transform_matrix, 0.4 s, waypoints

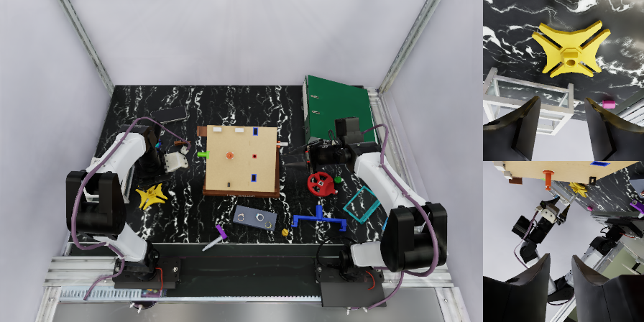R 276 -117 210, 27 79 -56, -77 -18 -62, 24. L 268 333 93, 2 6 -100, -95 -31 -4, 51. Camera -178 10 968, 51 1 -86, 0 -100 -1
right matrix: 0.583 -0.768 0.266 0.276 -0.591 -0.175 0.788 -0.117 -0.558 -0.616 -0.556 0.210; gripper: 0.024
left matrix: 0.308 -0.951 0.018 0.268 -0.950 -0.307 0.061 0.333 -0.053 -0.036 -0.998 0.093; gripper: 0.051

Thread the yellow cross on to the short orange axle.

right matrix: 0.582 -0.769 0.264 0.276 -0.590 -0.176 0.788 -0.117 -0.560 -0.614 -0.557 0.210
left matrix: 0.353 -0.936 0.007 0.267 -0.936 -0.353 0.006 0.319 -0.003 -0.009 -1.000 0.069; gripper: 0.052
